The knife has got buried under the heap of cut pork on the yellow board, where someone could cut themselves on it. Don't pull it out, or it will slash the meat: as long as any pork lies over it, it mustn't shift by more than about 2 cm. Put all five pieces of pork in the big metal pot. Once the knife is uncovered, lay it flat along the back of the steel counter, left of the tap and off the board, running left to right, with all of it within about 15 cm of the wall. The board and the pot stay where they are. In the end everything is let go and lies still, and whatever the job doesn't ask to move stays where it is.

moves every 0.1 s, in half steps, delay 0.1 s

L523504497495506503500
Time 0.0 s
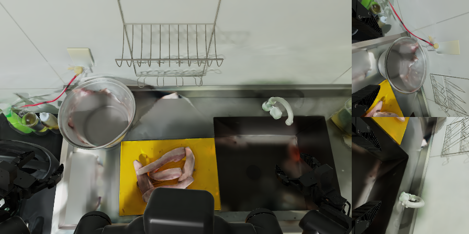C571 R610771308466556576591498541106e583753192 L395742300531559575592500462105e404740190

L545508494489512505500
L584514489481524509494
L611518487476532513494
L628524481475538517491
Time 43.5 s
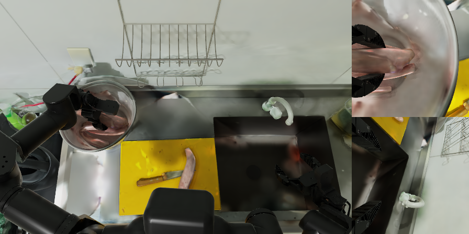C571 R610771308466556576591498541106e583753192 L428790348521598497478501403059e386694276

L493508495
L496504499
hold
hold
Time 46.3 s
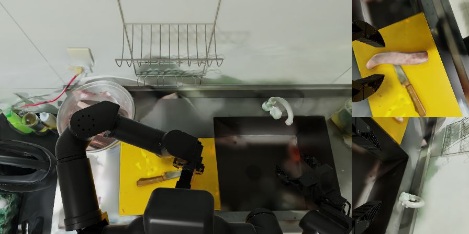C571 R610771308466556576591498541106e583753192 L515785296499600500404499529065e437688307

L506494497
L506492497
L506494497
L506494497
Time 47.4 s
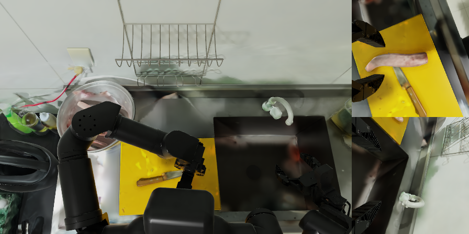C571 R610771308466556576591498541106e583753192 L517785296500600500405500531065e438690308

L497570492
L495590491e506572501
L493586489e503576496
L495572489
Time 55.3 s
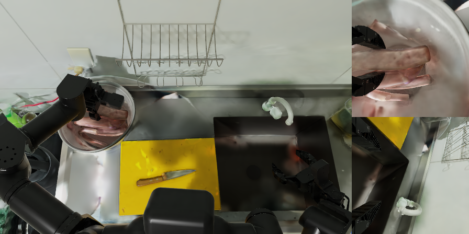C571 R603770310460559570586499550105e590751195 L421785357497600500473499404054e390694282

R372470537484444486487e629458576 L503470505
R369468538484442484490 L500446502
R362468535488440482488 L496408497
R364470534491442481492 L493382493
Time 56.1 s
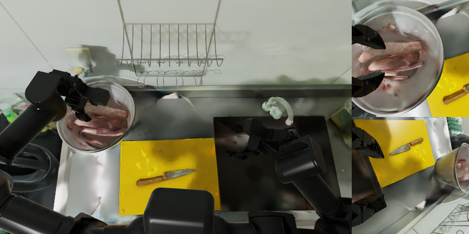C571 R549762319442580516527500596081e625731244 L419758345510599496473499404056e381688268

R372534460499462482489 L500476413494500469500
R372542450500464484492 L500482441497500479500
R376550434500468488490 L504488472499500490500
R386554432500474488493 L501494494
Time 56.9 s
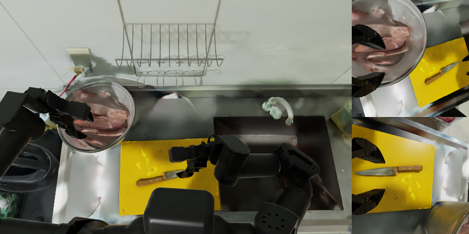C571 R502782297457590493485501599059e599735286 L419754328530595491474500404056e374692252

R417540460506484489494e396464578 L502496502
R431534462503484490500e406480554
R468516483501492494500
R494506497
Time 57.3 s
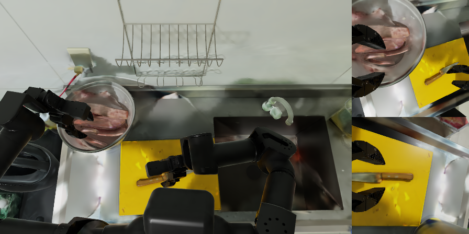C571 R488789289463592491475500597053e583730298 L419753329530595492474500404056e374692252

hold
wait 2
R492520501
R484538498500502500500
R477560491500502500493
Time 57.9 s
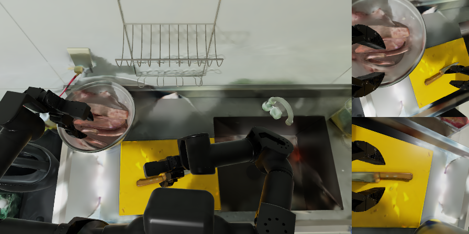C571 R486792289463593491475499597053e581731298 L419753329530595492473500404056e374692252

R470574486498502500493
R478566483496502497495e481502503
R486550488e484492510
R490536501
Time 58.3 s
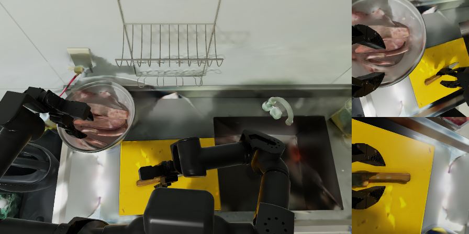C571 R481804287463592491477500597047e578734298 L419753329530595492473500404056e374692252

R490534499
R492520497500498500460
R499508494500500500460
R500500498500500500463
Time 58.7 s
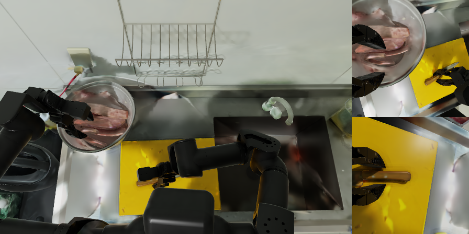C571 R479810287463593491477500597037e576733298 L419753329530595492473500404056e374692252

R500500498500500500477e499494504
R500500498500500500477
R500500500500500500477
R500482500
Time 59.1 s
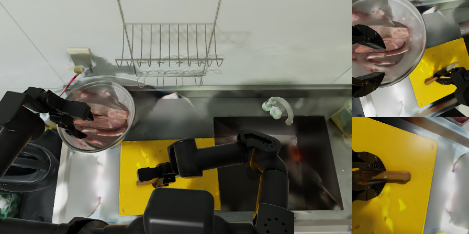C571 R479810287463593492477500597023e576733298 L419753329530595492473500404056e374692252

R500462500
R497434510
R498420518e496452526
R498432528e504440529
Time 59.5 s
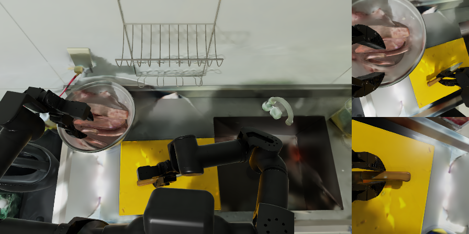C571 R481801287464593490477502597023e576731300 L419753329530595492473500404056e374692252

R503452535
R505478521
R501492508
R498498498
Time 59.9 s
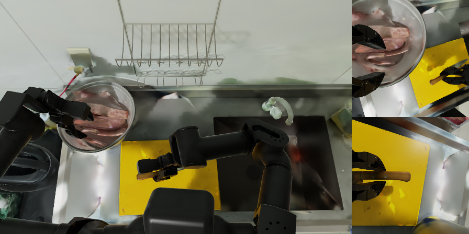C571 R481794292463593492477500597023e577723303 L419753329530595492473500404056e374692252

hold
hold
R516500514
R534500529500504500490
R566502560502510498490
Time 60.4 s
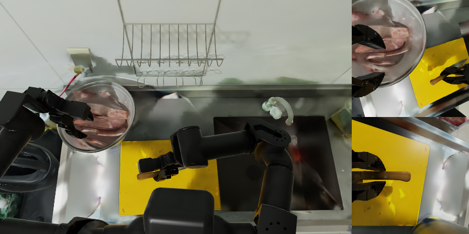C571 R483793293463592491477500597023e580721303 L419753329530595492473500404056e374692252

R585504574500510500490e591446484
R601504589502514498490e599446473
R607506590502514498490
R603506587500514500490
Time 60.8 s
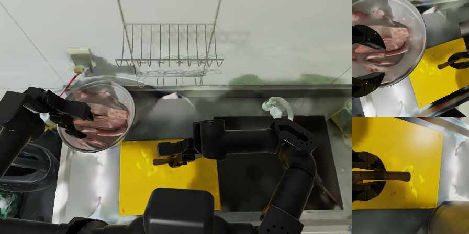C571 R500794308462592494485500599023e596713299 L419753329530595492473500404056e374692252

R605506589500514498490
R604506591500514498490
R604506591500514498490e548492458
R602508597502514498490e537502465
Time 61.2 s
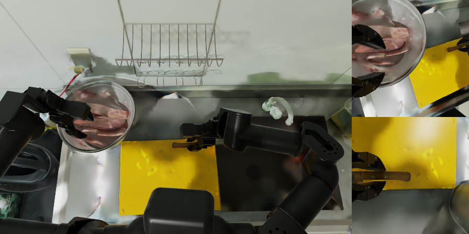C571 R520795326463593497493500600023e610707291 L419753329530595492473500404056e374692252

R592510596500514502490
R578516606500512502490
R571522617500510498490
R548526622
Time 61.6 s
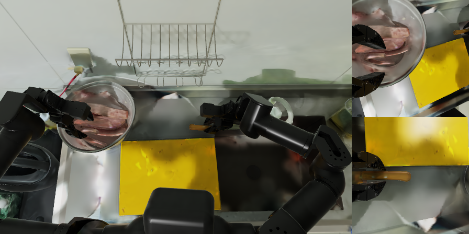C571 R538797347462593500500500600023e612707288 L419753329530595492473500404056e374692252

R533528628500500500490e433536545
R518544601e430546541
R510560572
R504560533
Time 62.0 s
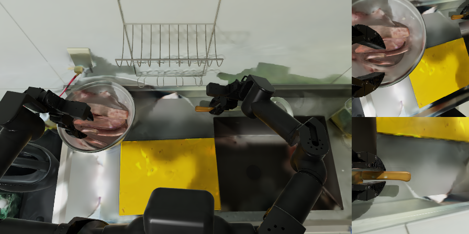C571 R544804370462593500500500600023e601713296 L419753329530595492473500404056e374692252

R502550514
R502528502
R500510498
hold
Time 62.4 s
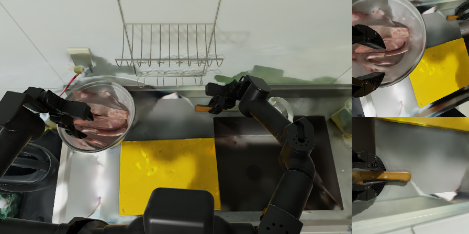C571 R544811372462593500501500600023e595718298 L419753329530595492473500404056e374692252

hold
R500502502500498500518
R500502502500498500518
R500502500500500500515
R500500498500500500507
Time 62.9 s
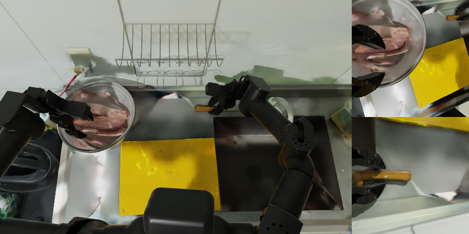C571 R544811373462593500500500600036e595718298 L419753329530595492473500404056e374692252

R500500498
hold
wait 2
R506482499
R512466498
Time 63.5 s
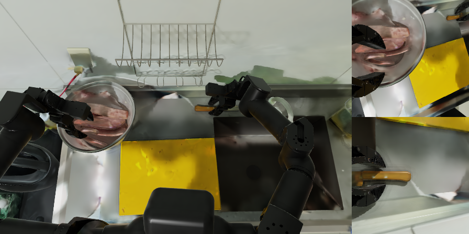C571 R544811372462593500500500600040e596717298 L419753329530595492473500404056e374692252

R525434491
R531412480
R529410452503502505500
R521420422503504506500
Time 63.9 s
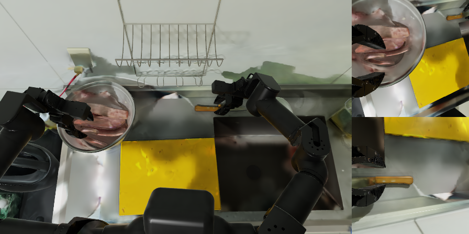C571 R550799368462593500501501600040e605711293 L419753329530595492473500404056e374692252

R519432410501502506500e581480424
R516436417501500506500e567486426
R511456439
R506470456500502502500
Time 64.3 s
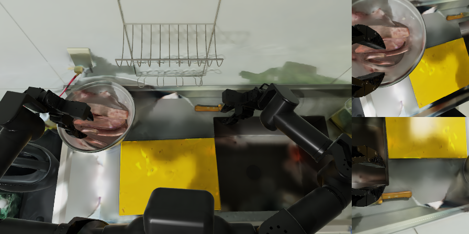C571 R554786352458591501503500600040e620706280 L419753329530595492473500404056e374692252

R501484478
R501492496
R500496502
hold
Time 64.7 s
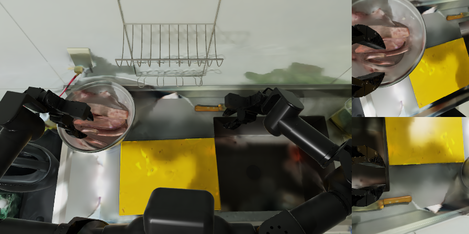C571 R555783348458591501504501600040e623705276 L419753329530595492473500404056e374692252

hold
hold
hold
hold
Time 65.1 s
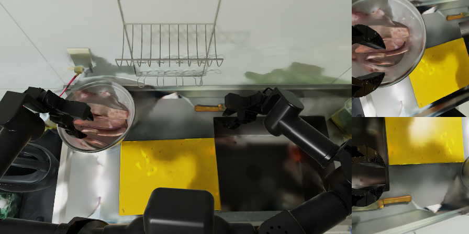C571 R554783348458591501504501600040e623705276 L419753329530595492473500404056e374692252

hold
hold
hold
hold
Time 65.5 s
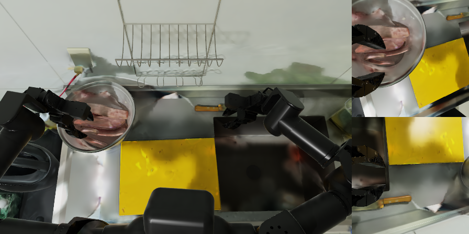C571 R554783348458591501504500600040e623704276 L419753329530595492473500404056e374692252

hold
hold
hold
hold
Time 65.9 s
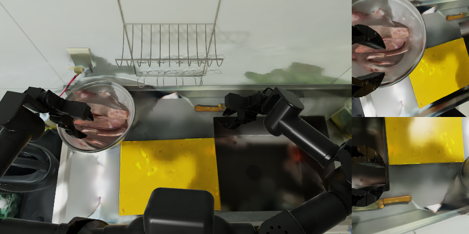C571 R554783348458591501504500600040e623704276 L420753329530595492473500404056e374692252

done
